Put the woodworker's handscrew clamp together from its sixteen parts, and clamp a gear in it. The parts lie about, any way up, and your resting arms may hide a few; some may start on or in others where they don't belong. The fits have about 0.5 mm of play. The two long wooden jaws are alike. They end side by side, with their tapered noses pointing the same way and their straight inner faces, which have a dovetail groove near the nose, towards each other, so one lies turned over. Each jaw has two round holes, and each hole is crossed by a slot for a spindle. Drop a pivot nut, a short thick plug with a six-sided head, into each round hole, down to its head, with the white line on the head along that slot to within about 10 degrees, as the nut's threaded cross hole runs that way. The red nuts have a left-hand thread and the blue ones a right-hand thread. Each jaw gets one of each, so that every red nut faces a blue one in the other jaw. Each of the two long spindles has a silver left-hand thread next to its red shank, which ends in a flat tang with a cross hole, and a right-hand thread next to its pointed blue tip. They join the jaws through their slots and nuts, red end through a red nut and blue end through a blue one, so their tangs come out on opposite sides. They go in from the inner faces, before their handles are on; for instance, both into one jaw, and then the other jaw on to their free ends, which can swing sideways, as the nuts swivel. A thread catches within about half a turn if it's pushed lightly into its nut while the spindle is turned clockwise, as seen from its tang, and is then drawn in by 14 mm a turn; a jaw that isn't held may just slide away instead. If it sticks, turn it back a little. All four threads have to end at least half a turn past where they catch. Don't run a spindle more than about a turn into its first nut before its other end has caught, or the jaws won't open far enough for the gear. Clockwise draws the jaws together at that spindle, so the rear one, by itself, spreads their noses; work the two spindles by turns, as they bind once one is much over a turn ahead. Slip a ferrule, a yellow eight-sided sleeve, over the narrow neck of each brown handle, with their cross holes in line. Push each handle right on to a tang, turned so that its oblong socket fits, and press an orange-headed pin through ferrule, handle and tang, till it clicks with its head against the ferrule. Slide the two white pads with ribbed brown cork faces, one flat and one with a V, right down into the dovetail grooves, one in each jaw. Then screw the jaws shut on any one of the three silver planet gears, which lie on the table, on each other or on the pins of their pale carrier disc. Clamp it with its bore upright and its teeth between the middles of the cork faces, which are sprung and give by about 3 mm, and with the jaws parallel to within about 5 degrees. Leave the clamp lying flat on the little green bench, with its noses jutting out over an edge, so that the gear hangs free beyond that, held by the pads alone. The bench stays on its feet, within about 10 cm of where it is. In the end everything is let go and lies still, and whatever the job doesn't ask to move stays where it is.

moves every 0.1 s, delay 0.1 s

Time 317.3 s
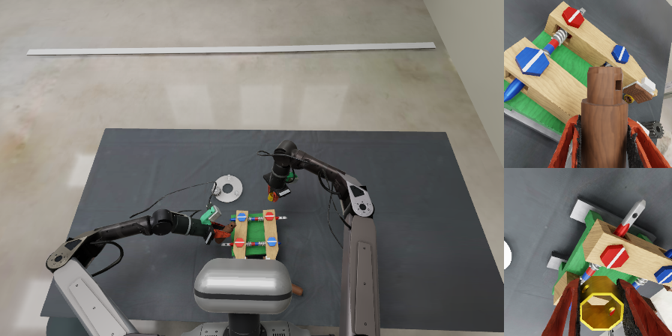C560 R513749362488597477551486415026 L475751330582557503536453420029

R496496496497503502490 L512494498500504497490
R496495496496503503490 L513494497501504497490
R496495496495503504490 L514494497501504497490
R497495497495504503490 L514493497501505497490
R497496496495505503490 L514493497500505497490
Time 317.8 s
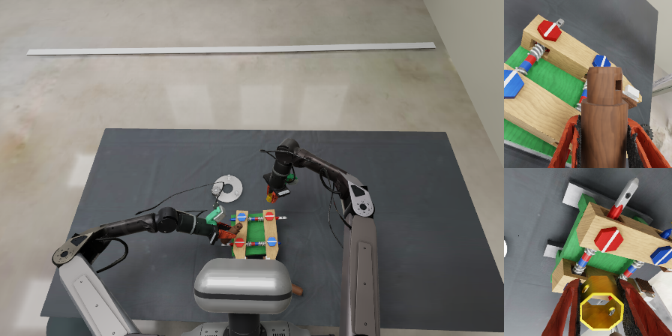C560 R511747360482594470547482414026 L481748328585553498527452416029

R498497497497503502490 L511495499500503498490
R496496495495504504490 L506498500
R493495491492507506490
R494496491492507505490
R495496490492506505490
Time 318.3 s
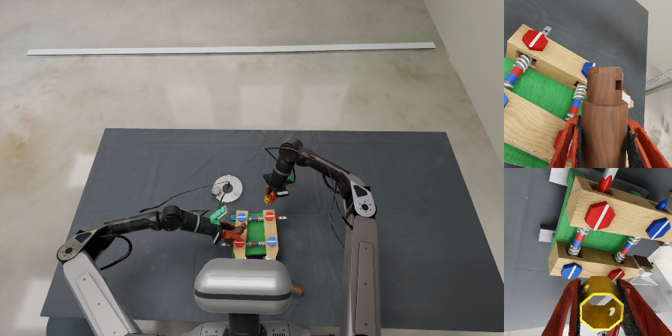C560 R509743357472589463540476412026 L484746327586551495523452415029

R493496489491507506490
R492496488491507506490
R492497487490507506490
R492497487490507506490
R494498489491506505490
